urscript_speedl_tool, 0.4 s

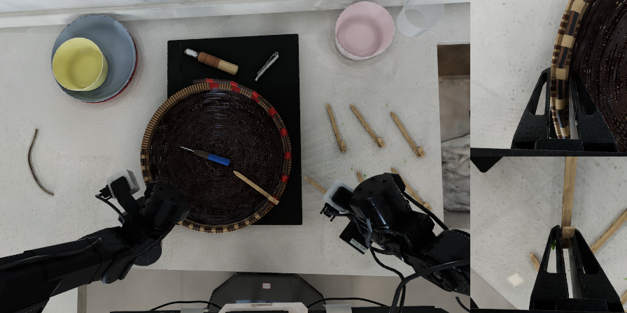R 164 646 -71, -21 97 15, 59 0 81, 7. L -239 658 -44, -24 88 40, 86 1 51, 14. Camera 706, -10 99 5, 100 10 0

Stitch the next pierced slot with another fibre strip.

speedl(in_tool([0.022, 0.025, 0.002, 0.17, 0.00, -0.66]), a=5) # right
rq_move(255) # right
speedl(in_tool([0.000, 0.000, 0.000, 0.00, 0.00, 0.00]), a=5) # left
rq_move(255) # left
